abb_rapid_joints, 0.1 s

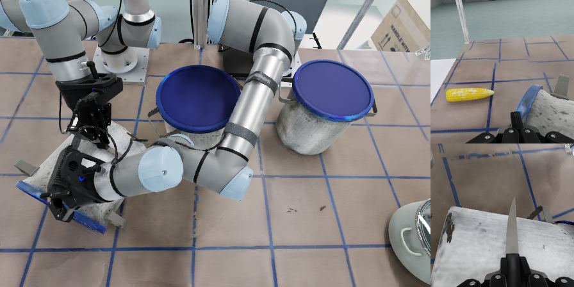R joints 85 -93 116 -137 -81 -79, 555 -251 249, 42 11 -90, 89 -27 37, 17. L joints -114 -149 -43 -37 37 46, 705 -331 267, 3 -89 -45, -100 0 -5, 1. Camera 867 4 795, -49 6 -87, 2 100 6
T_ROB_R: MoveAbsJ [85.1,-93.2,116.4,-137.3,-81.1,-78.7], vmax, fine, tool0;
T_ROB_R: g_MoveTo 17.0;
T_ROB_L: MoveAbsJ [-114.2,-148.7,-43.5,-36.7,36.8,45.9], vmax, fine, tool0;
T_ROB_L: g_MoveTo 0.6;

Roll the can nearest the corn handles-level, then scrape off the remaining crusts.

T_ROB_R: MoveAbsJ [80.1,-96.0,119.8,-138.3,-75.1,-81.8], vmax, fine, tool0;
T_ROB_R: g_MoveTo 0.2;
T_ROB_L: MoveAbsJ [-115.5,-149.6,-42.2,-36.4,38.0,44.2], vmax, fine, tool0;
T_ROB_L: g_MoveTo 0.0;
